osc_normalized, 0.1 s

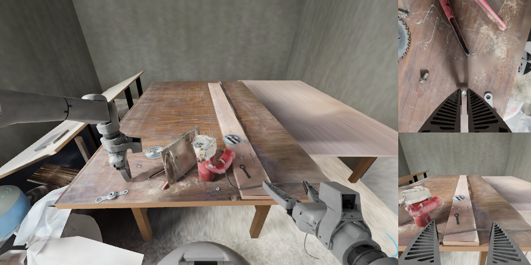R 220 -247 190, 93 3 -36, 2 -100 -3, 119. L 395 349 25, 1 -1 -100, -96 -28 0, 12. Base. Camera -116 26 603, 84 0 -54, -1 -100 0

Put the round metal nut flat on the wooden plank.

[0.000, 0.000, 0.000, 0.000, 0.000, 0.000, -0.98, -0.002, 0.006, -0.002, 0.000, 0.000, 0.000, 0.86, 0.000, 0.000, 0.000]
